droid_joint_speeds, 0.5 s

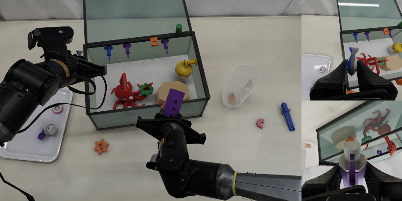R joints 72 92 -55 -59 59 -55, 245 -38 199, 75 -1 -66, 22 94 24, 37. L joints -25 78 -66 14 45 -29, 349 178 287, 62 -7 -78, -7 -100 4, 17. Camera 3 4 852, 40 1 -92, -2 -100 -1

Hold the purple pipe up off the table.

[0.06, 0.07, -0.10, -0.36, 0.04, -0.09, 1.00, -0.37, -0.06, -0.10, 0.38, -0.10, -0.50, 1.00]
